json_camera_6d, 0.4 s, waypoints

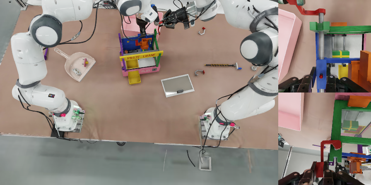R 142 -457 986, -89 20 42, 14 97 -18, 14. L 21 -397 1013, 2 30 95, 16 94 -30, 20. Camera 1090, 1 -32 -95
{"right": {"position": [0.142, -0.457, 0.986], "rotation": [0.444, 0.103, 0.890, 0.139, 0.973, -0.182], "gripper": 0.014}, "left": {"position": [0.021, -0.397, 1.013], "rotation": [0.987, -0.160, 0.030, 0.161, 0.941, -0.298], "gripper": 0.020}}

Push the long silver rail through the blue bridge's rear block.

{"right": {"position": [0.134, -0.456, 0.990], "rotation": [0.437, 0.090, 0.895, 0.168, 0.969, -0.180], "gripper": 0.000}, "left": {"position": [0.023, -0.395, 1.014], "rotation": [0.986, -0.162, 0.027, 0.163, 0.940, -0.301], "gripper": 0.000}}
